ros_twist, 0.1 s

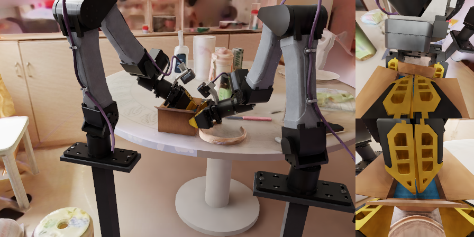R 245 50 55, -6 93 -37, 100 5 -3, 73. L 245 57 96, 15 -87 -47, -98 -20 7, 0. Camera -597 -137 430, 88 26 -41, 28 -96 0

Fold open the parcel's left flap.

right_twist: {linear: {x: 0.000, y: 0.000, z: 0.000}, angular: {x: 0.00, y: 0.00, z: 0.00}}
right_gripper: {position: 0.033}
left_twist: {linear: {x: -0.008, y: 0.127, z: 0.052}, angular: {x: 0.28, y: 0.15, z: 0.38}}
left_gripper: {position: 0.000}
